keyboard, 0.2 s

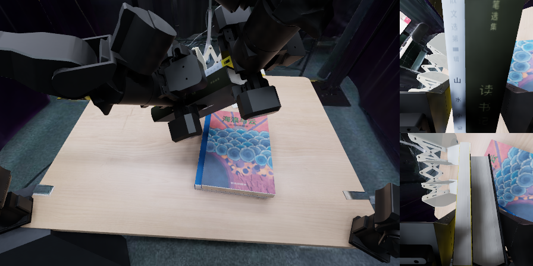R 62 236 333, -15 85 50, 25 52 -81, 44. L -4 280 341, 62 55 56, 26 52 -81, 43. Camera 465, 0 77 64, 100 0 0

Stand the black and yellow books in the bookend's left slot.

R> x15 L> f1 x15
